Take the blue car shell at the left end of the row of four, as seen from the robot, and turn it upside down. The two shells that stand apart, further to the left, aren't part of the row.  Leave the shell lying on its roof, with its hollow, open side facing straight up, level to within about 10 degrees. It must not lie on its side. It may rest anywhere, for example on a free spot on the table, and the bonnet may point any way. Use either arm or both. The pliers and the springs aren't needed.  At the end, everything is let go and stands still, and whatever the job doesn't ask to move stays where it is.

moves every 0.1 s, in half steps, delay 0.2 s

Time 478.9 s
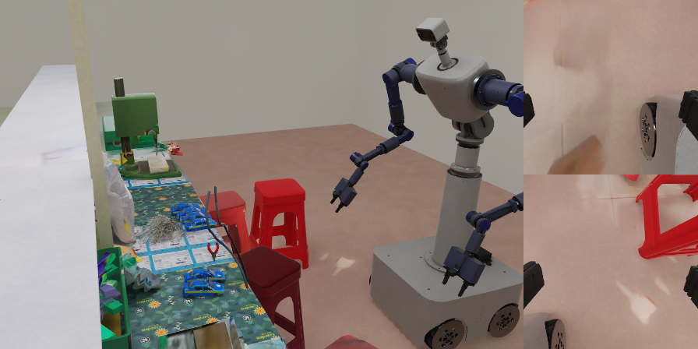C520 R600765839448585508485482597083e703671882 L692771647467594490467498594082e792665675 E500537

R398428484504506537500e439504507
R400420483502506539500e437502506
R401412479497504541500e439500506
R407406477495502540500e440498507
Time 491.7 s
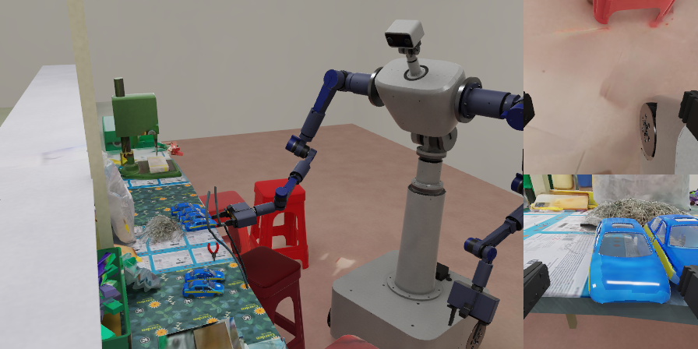C520 R452711683407509465465501594071e556668779 L676771583473594479436498577082e760665645 E500537

R496500499
R496500499
R495500496
R495500496
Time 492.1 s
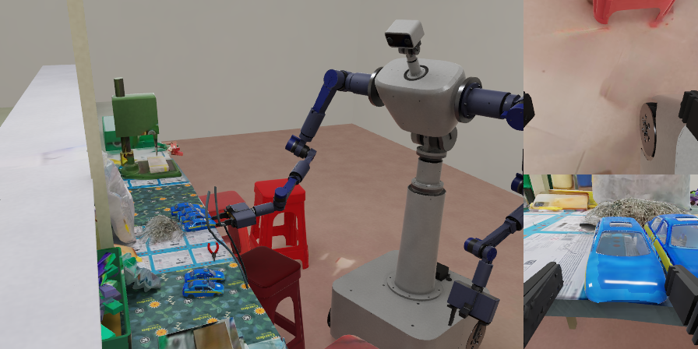C520 R451711683407509465465501594059e555667778 L676771583473594479436498577082e760665645 E500537

R495500496
R496500499
R498500499500500500476
R500500500500500500476
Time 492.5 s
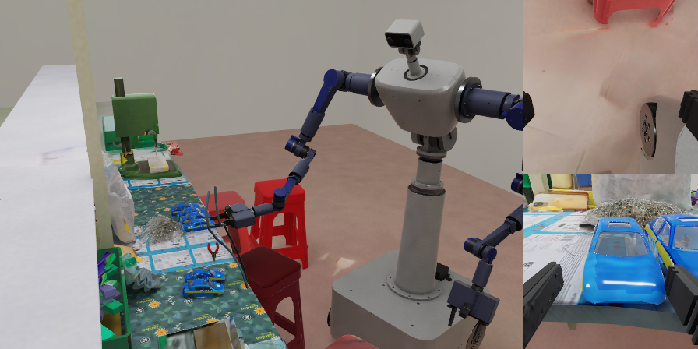C520 R450711682407509465465501594059e555667777 L676771583473594479436498577082e760665645 E500537

R500500500500500500487
hold
hold
hold
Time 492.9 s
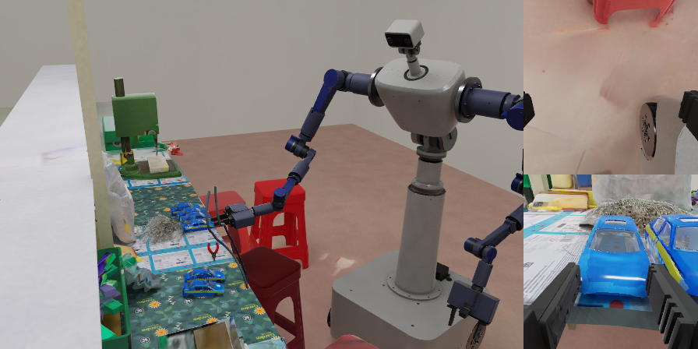C520 R450711682407509465465501594037e555667777 L676771583473594479436498577082e760665645 E500537

hold
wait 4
R500500500500500500524
R500500500500500500524
R500500500500500500514
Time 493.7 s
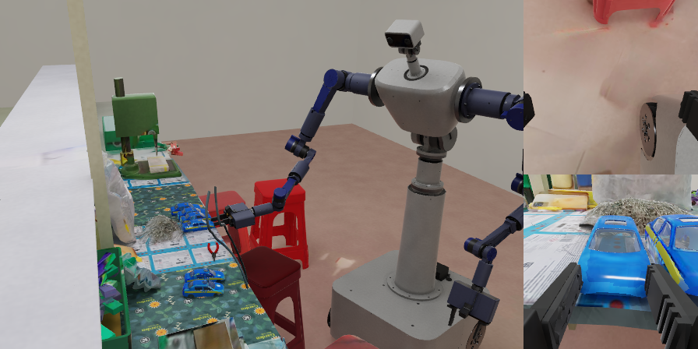C520 R450711682407509465465501594041e555667777 L676771583473594479436498577082e760665645 E500537

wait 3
R497498497
R494498495
R492498494
R493500496
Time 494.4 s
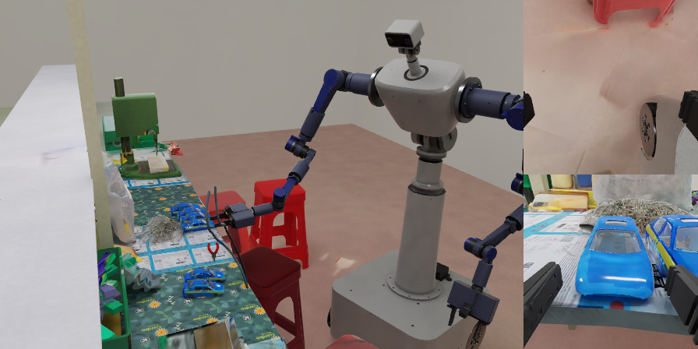C520 R449711682407509465465500594060e555667777 L676771583473594479436498577082e760665645 E500537

R494500495
R495498496
R494498498
R496500499
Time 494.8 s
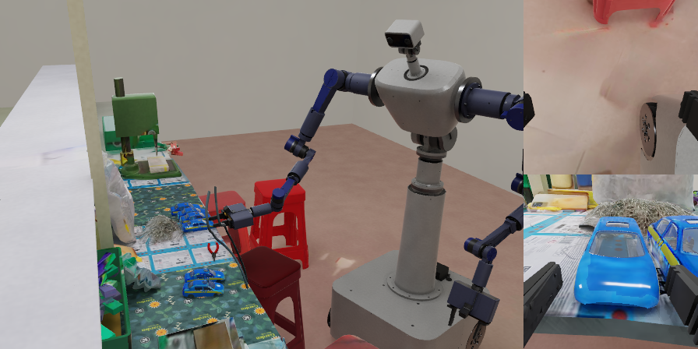C520 R448711681407509465465500594060e554667775 L676771583473594479436498577082e760665645 E500537

R496500499
R494500498
R495500496
R497500497
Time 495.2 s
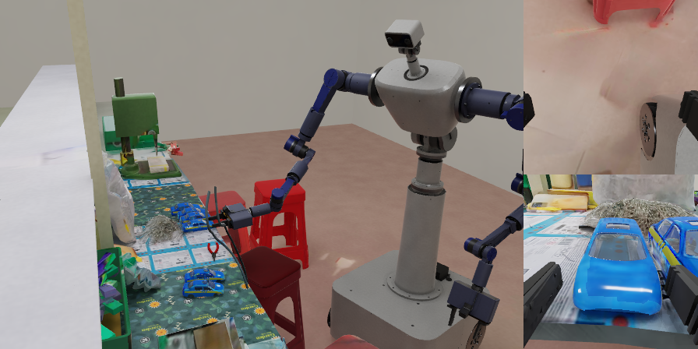C520 R447711681407509465465500594060e553666775 L676771583473594479436498577082e760665645 E500537

R496500499
R494500498
R494500498
R496500499
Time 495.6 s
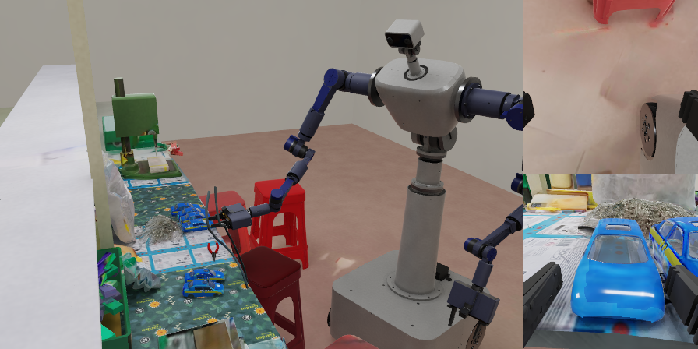C520 R446711680407509465465500594060e553666774 L676771583473594479436498577082e760665645 E500537

R496500499
R497500497500500500475
R498498499500500500475
R500498500500500500485
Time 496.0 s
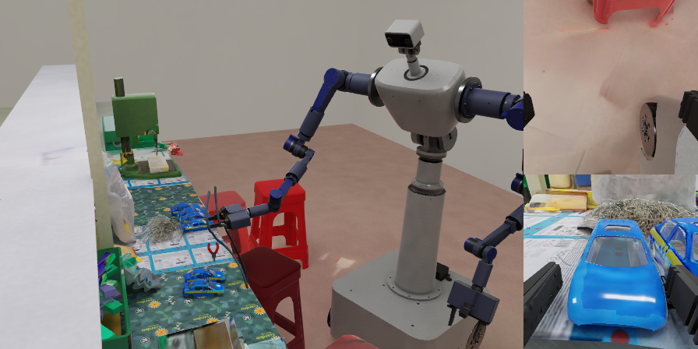C520 R445712680407509465465501594055e552666773 L676771583473594479436499577082e760665645 E500537

R500500500500500500486
R500500500500500500486
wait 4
R501492498499500504490
R502482494496500507490
R504482488498500509490
R505484484498500509490
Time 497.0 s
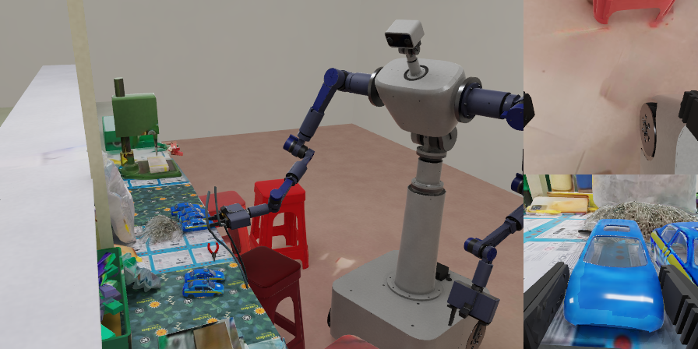C520 R445710680407507465465501594050e552666772 L676771583473594479436499577082e760665645 E500537

R504488485496500507490
R503490487498500506490
R503492490499500504490
R502494491499500504490
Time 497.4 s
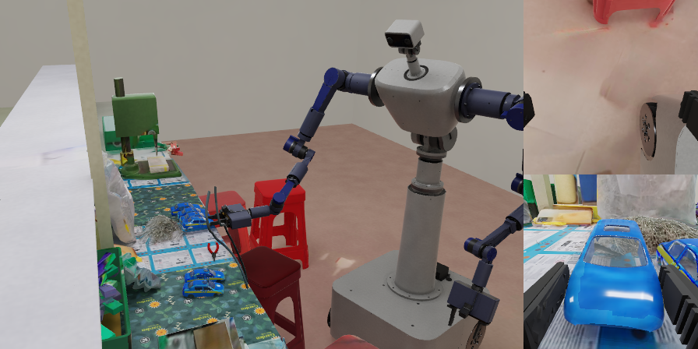C520 R446708677406501465465501594050e552665769 L676771583473594479436499577082e760665645 E500537

R504492488498500506490
R505486484496500507490
R505482484497500510490
R503480487497500510490
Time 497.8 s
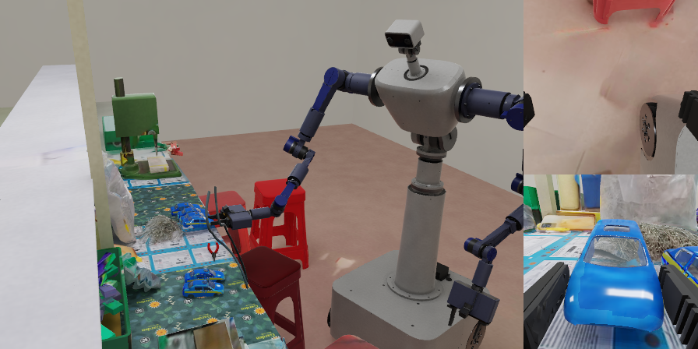C520 R447706675406497465465501594050e552665766 L676771583473594479436498577082e760665645 E500537

R502488491
R500496497
hold
hold
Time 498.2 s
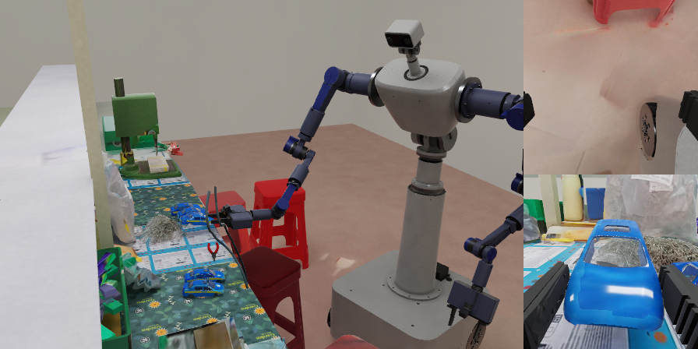C520 R448704673407492465465501594050e552664763 L676771583473594479436498577082e760665645 E500537

hold
R500498500541504516490
R500498500584508530490
R500500500593510535490
R500500500593510535490
R501500498596508534490
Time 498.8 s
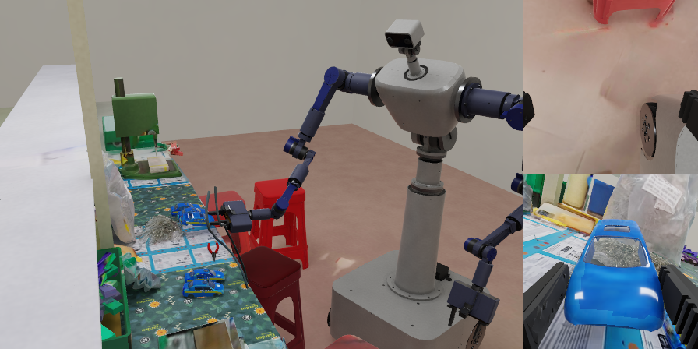C520 R447703672407491465472458586050e552664763 L676771583473594479436499577082e760665645 E500537

R500500500593508535490
R499500502593508535490
R499500502596510534490
R502500501593510535490
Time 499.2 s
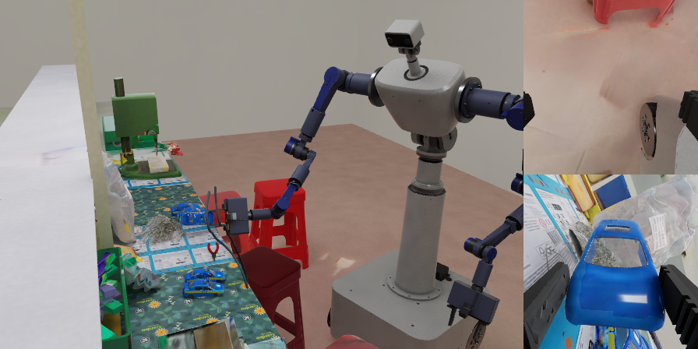C520 R447702672407491465496407535050e553665762 L676771583473594479436499577082e760665645 E500537

R501500498593508535490
R500500500594508533490
R500500500593510535490
R500500500593508535490
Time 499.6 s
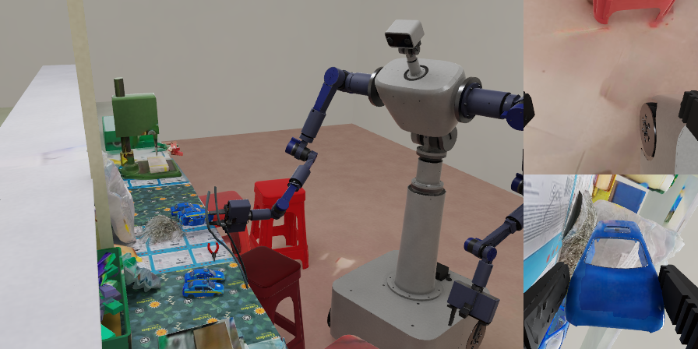C520 R447702672407491465523410463050e555666762 L676771583473594479436499577082e760665645 E500537

R500500500594508533490
R499500502593510535490
R500502500593510535490
R501506498552504519490
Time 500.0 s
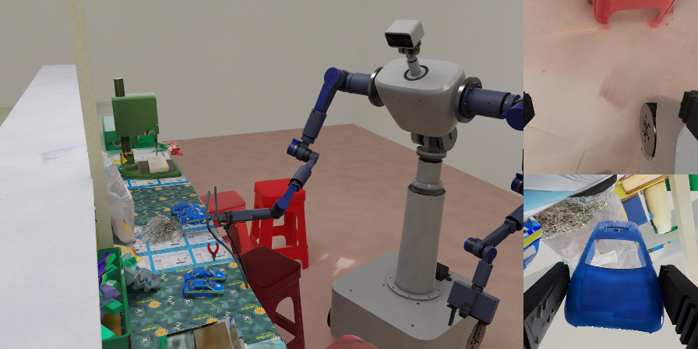C520 R447702672407491465536466413050e557666761 L676771583473594479436498577082e760665645 E500537

R502512501510500503490
R500512500
R500512500
R500510497
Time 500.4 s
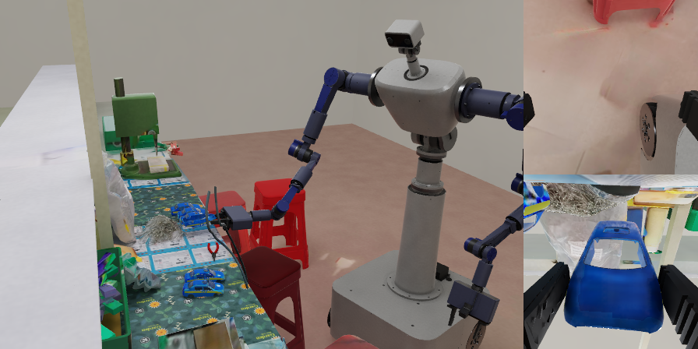C520 R448705673407491465535500406050e558667760 L676771583473594479436498577082e760665645 E500537

R501510498
R500508500
R500508500
R498506499
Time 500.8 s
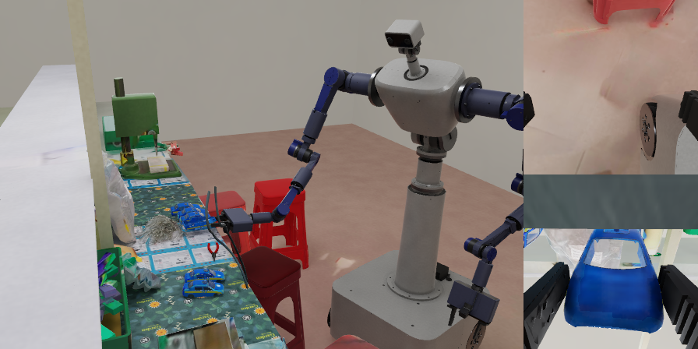C520 R448707673407491465535500406050e557666758 L676771583473594479436498577082e760665645 E500537

R501506498
R500506500
R500506500
R500504497
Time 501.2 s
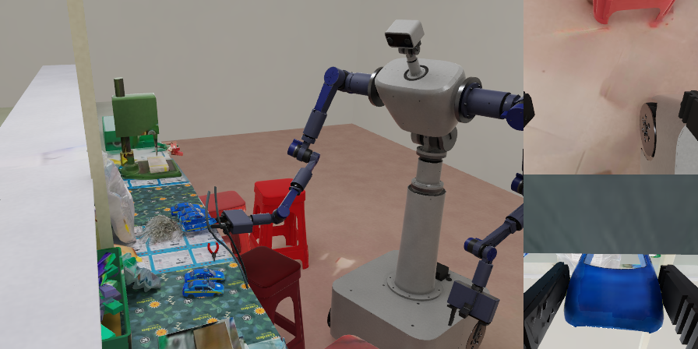C520 R448709673407491465535500406050e557665756 L676771583473594479436498577082e760665645 E500537

R500502497
R500502500
R500504500
R500504500
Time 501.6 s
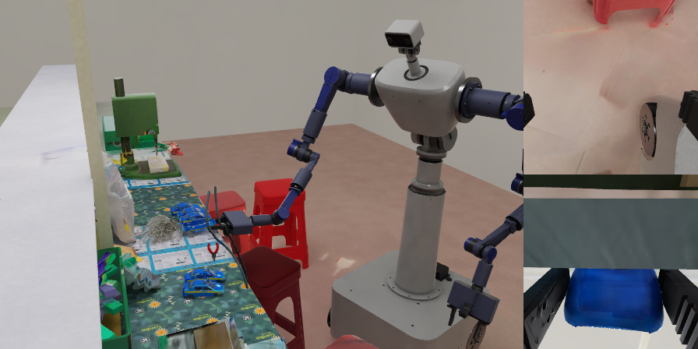C520 R448710673407491465535500406050e556665755 L676771583473594479436498577082e760665645 E500537

R500504500
R500506500
R500504497
R500502497
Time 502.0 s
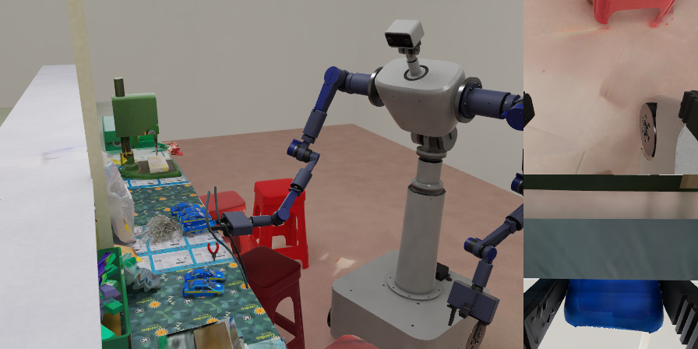C520 R448711673407492465535500406050e556664754 L676771583473594479436498577082e760665645 E500537

R500504500
R500504500
hold
hold
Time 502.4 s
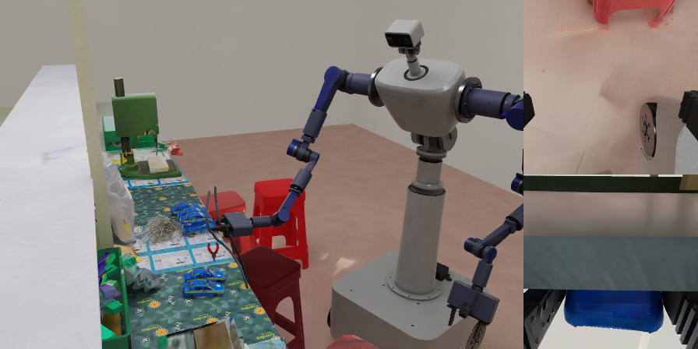C520 R448712673407492465535500406050e556664753 L676771583473594479436498577082e760665645 E500537

hold
hold
R500500500500500500514
R500500500500500500513
R500500500500500500507
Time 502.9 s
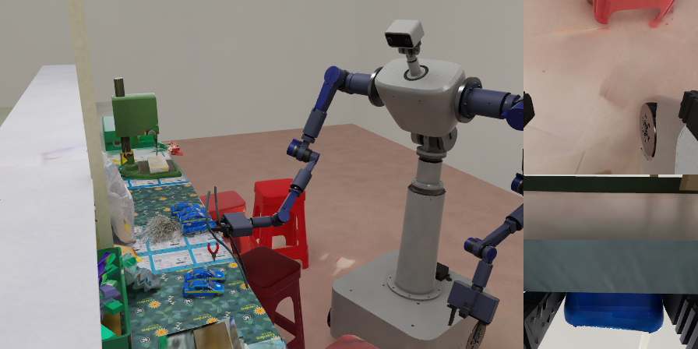C520 R448712673407491465535500406053e556664752 L676771583473594479436498577082e760665645 E500537

hold
hold
hold
R510498503500500500520
R519496508500500500520
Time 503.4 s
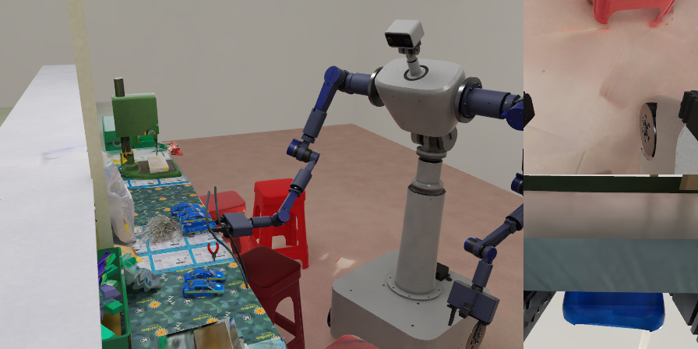C520 R448712673407491465535500406063e556664753 L676771583473594479436498577082e760665645 E500537

R513498506500500500510
R512498507
R515494507
R515494507
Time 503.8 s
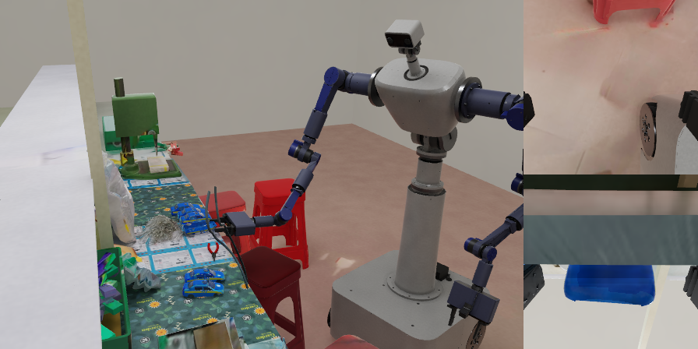C520 R450710673407491465535499406082e558666756 L676771583473594479436499577082e760665645 E500537

R512496507
R512494504
R511494506
R509496505
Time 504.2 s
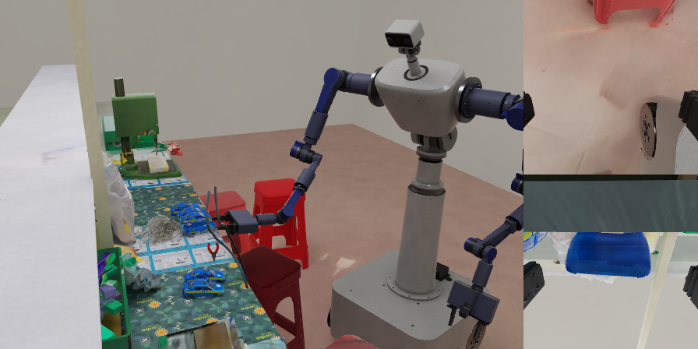C520 R453709674407490465535499406082e560668760 L676771583473594479436499577082e760665645 E500537

R512492507
R516486508
R516482508
R513480506
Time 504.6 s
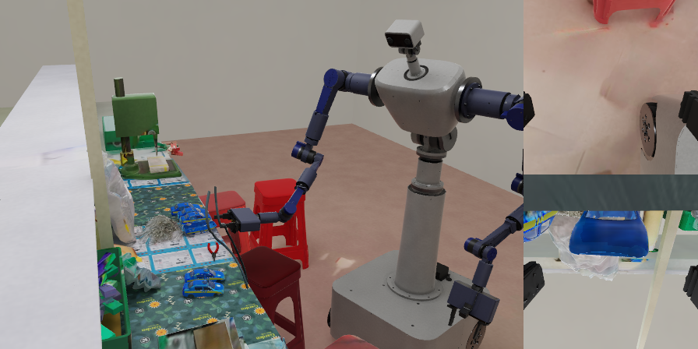C520 R456707675407490465535499406082e562669764 L676771583473594479436499577082e760665645 E500537

R507490504
hold
hold
hold
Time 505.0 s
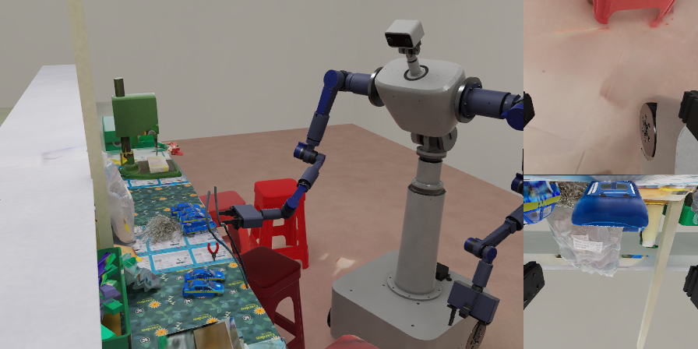C520 R458704676407490465535499406082e565671768 L676771583473594479436499577082e760665645 E500537

hold
hold
hold
hold
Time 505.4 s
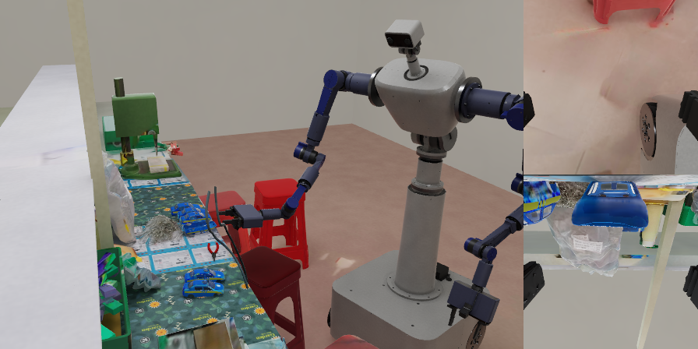C520 R458704676407490465535499406082e565671768 L676771583473594479436499577082e760665645 E500537

hold
hold
hold
hold
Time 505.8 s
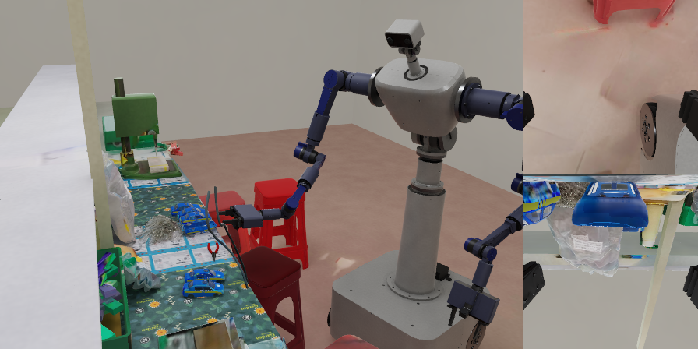C520 R458704676407490465535499406082e565671768 L676771583473594479436499577082e760665645 E500537

hold
hold
hold
hold
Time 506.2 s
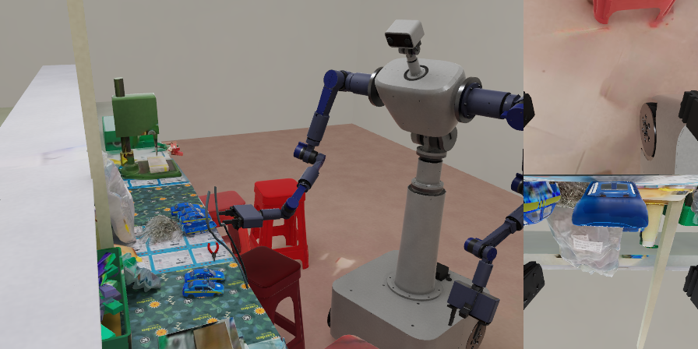C520 R458704676407490465535499406082e565671768 L676771583473594479436499577082e760665645 E500537

done
